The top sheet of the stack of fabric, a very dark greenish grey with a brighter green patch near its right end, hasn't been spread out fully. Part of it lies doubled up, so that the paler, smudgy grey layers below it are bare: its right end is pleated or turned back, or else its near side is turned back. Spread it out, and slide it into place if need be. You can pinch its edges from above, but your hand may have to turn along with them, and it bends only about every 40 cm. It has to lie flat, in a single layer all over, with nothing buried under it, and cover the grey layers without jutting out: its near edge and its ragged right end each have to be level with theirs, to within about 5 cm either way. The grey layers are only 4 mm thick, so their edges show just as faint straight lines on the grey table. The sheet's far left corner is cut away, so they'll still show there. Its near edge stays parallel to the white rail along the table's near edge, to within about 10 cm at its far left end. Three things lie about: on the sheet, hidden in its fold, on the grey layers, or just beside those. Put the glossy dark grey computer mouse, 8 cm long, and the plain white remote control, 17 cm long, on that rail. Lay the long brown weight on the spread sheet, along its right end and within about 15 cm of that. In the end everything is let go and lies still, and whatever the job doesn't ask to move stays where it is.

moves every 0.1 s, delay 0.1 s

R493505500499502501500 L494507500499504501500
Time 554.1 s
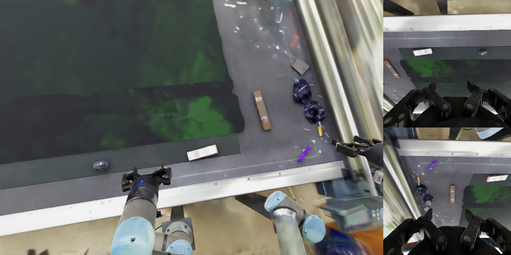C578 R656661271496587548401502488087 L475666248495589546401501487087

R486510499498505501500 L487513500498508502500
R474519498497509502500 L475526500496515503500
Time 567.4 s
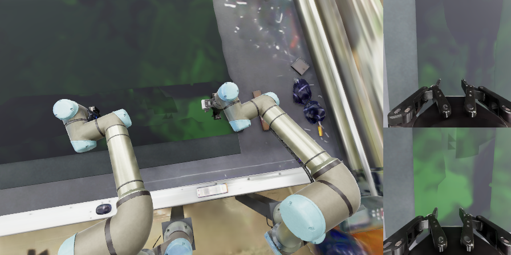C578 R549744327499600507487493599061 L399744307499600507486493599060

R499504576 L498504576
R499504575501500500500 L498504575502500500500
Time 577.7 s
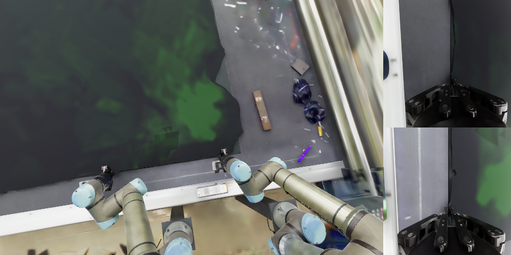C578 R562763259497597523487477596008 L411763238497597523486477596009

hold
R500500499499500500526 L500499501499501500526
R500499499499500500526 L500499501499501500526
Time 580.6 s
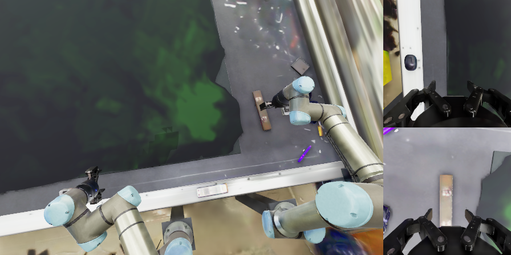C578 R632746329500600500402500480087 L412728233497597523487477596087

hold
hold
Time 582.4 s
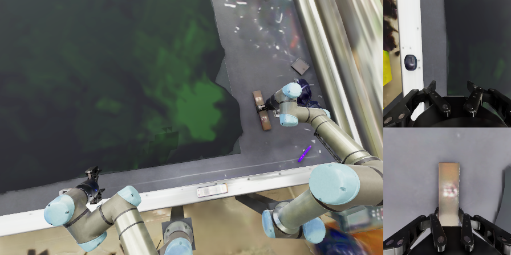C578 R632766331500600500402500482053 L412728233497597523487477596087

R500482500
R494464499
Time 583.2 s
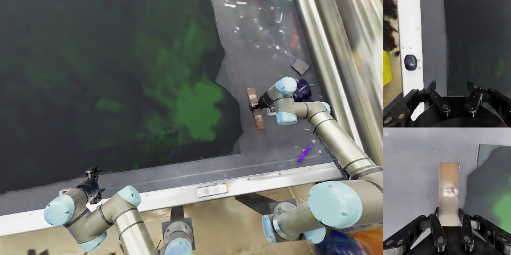C578 R611750328500600499401500483053 L412728233497597523487477596087

R422502490501502500490
R424506491
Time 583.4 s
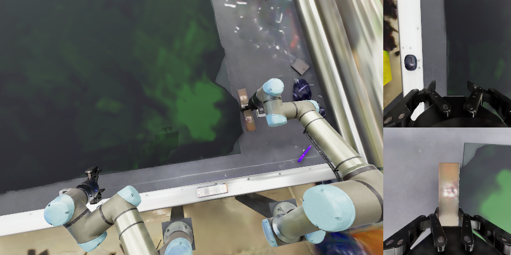C578 R597750326500600499401500485053 L412728233497597523487477596087

R427511491500502500490
R448525493
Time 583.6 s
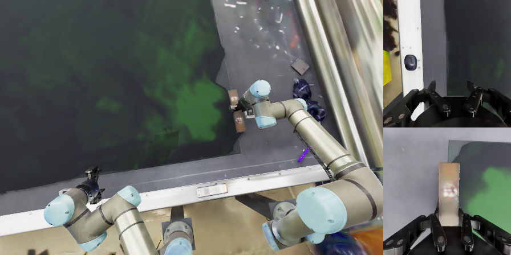C578 R583752324500600499401500486053 L412728233497597523487477596087

R466533497
R487532500
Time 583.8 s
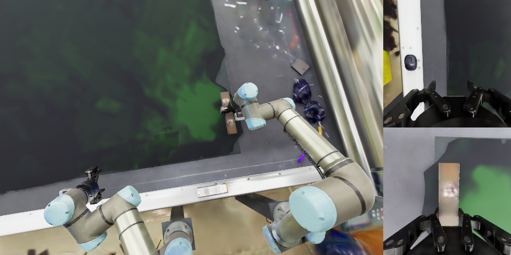C578 R574756323500600499401500487053 L412728233497597523487477596087

R493524500
R499511501
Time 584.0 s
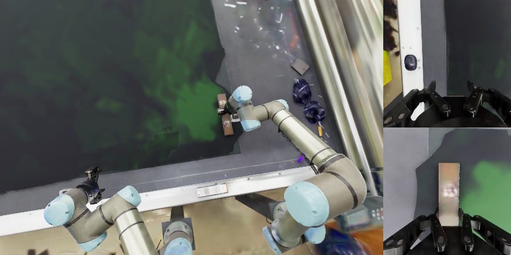C578 R571762323500600499401500487053 L412728233497597523487477596087

R500504501
R500499502
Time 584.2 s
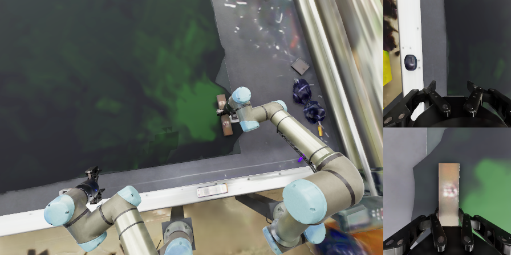C578 R571765323500600499401500487053 L412728233497597523487477596087

R500498502
R500498501
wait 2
R500498501500500500526
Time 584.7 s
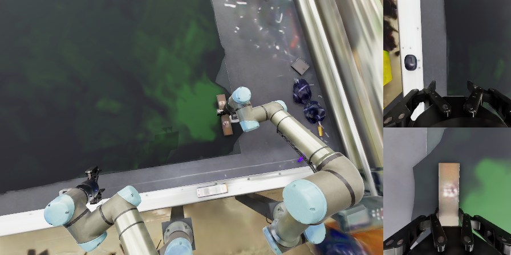C578 R571765323500600499401500487053 L412728233497597523487477596087

R500498501500500500526
R500497501500500500526
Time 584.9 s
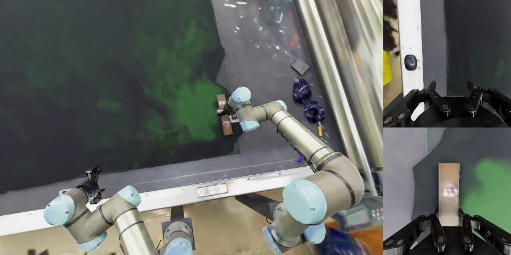C578 R571764323500600499401500487055 L412728233497597523487477596087

R500498499500500500522
R501492498500500500509
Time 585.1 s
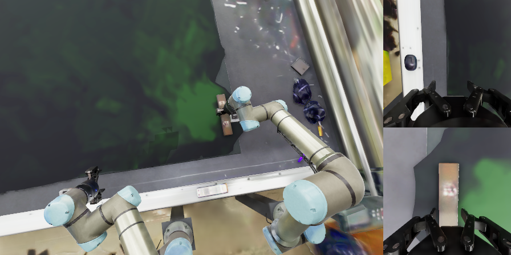C578 R571764324500600500401500487070 L412728233497597523487477596087

R501485498
R502471498
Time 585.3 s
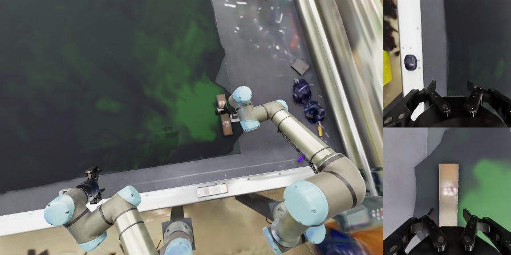C578 R571763324500600500401500487079 L412728233497597523487477596087

R502462498
R509450495499500500509
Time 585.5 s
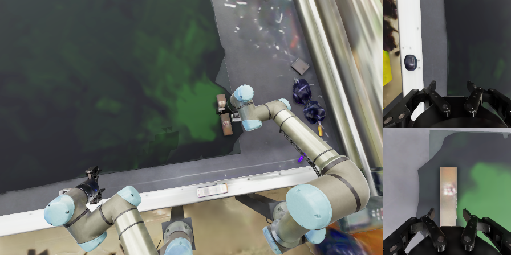C578 R572756323500600500401500487079 L412728233497597523487477596087

R514446491499500500509
R522452488499500500508
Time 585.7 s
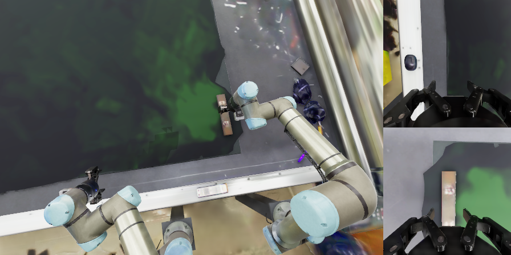C578 R573747322500600500401500487083 L412728233497597523487477596087

R524461486
R522477487
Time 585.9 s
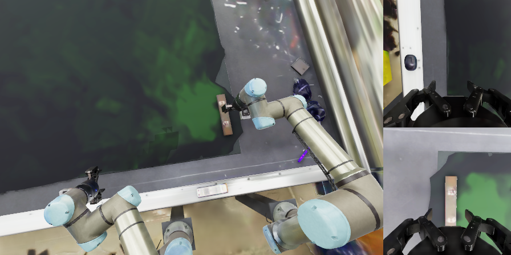C578 R577737321500600500401500487087 L412728233497597523487477596087

R517484489
R509495494
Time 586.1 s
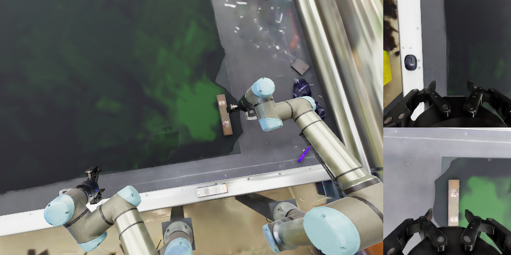C578 R581733318500600500401500487087 L412728233497597523487477596087

R504499496
R500503498
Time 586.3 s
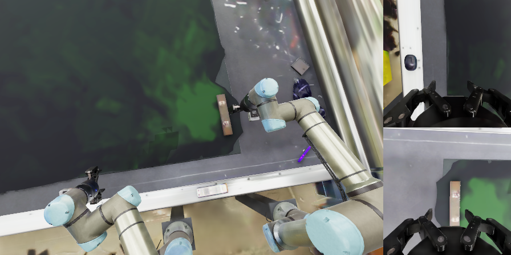C578 R582731318500600500401500487087 L412728233497597523487477596087

R500503498
R500503499
